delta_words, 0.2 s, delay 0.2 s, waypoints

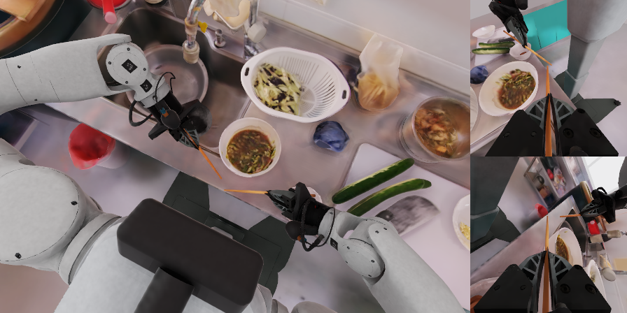R 90 685 63, -69 58 45, -15 -71 69, 7. L -100 661 186, 49 70 -52, -81 15 -57, 6. Camera 802, 0 97 23, 100 0 0

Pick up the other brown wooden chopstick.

R left 26 down 11 away 1 tipnear 3 cw 4 tipleft 4 close 7 L left 21 down 18 away 8 tipnear 4 ccw 5 tipright 1 close 6
